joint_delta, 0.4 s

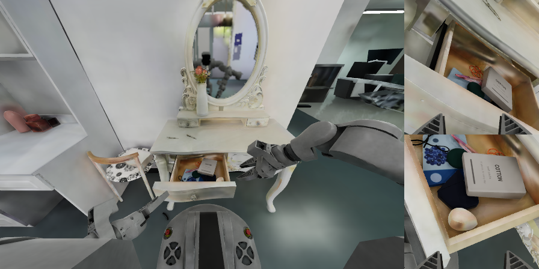R joints -76 -67 8 -153 31 -75 43, 251 -157 21, 37 40 -84, 89 -42 20, 58. L joints 147 -3 -30 -158 -58 36 -18, 135 197 11, 82 -37 -43, 0 -76 65, 51. Base. Camera -119 27 478, 84 0 -55, 0 -100 -1

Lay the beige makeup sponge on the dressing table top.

R912455061591395562663501 L438552497586434565476501 B500500500
